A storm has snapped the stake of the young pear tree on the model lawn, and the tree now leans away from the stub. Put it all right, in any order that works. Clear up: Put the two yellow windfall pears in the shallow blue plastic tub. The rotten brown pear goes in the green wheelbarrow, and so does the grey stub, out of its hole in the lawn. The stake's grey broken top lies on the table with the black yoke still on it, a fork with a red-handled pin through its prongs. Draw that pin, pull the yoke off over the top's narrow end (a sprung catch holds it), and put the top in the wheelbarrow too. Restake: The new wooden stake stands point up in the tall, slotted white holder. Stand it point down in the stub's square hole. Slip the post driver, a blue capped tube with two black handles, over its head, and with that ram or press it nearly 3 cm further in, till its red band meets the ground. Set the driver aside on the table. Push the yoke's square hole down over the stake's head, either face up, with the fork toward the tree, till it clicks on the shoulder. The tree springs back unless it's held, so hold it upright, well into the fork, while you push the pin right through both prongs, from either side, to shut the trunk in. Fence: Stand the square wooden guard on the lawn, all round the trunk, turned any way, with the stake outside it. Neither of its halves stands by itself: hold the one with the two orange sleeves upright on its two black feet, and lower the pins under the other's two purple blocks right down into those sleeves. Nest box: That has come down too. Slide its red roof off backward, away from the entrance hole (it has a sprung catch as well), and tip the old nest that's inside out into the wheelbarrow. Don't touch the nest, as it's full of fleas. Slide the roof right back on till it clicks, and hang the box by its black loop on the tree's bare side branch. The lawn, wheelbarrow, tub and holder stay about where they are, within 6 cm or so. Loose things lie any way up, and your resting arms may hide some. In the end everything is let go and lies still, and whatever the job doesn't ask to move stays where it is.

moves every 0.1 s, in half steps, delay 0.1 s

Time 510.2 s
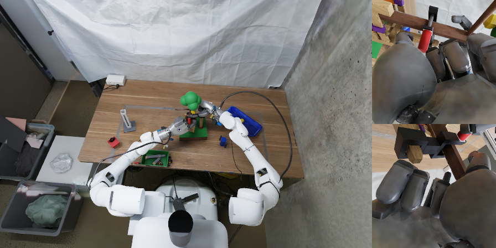C559 R512765431427568496505499400047e602744318 L511777420541541581569427503047e402751314

R532478504 L500488462490490493526
R540474506 L478464473483484487508
R536478506 L461442484483480485500
R532482506 L455440489481478483500
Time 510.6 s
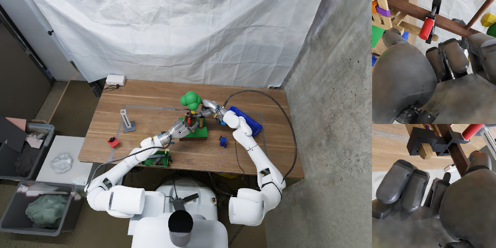C559 R518763431427568496505499400049e605743317 L509773414537547581563424515081e399751307

R520486503 L467456490487484489500
R510488503 L457478488489486491500
R502490502 L439492487483482487500
R500490502 L441498489485484489500
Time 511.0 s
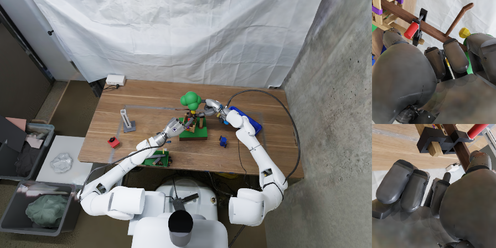C559 R521762432427569496504499400049e606742317 L500766413531552579552421532081e394748300

R498490502 L441504487487486491500
R498490502 L433510488487484489500
R500490502 L425514488485482489500
R500492502 L455512489490490495500
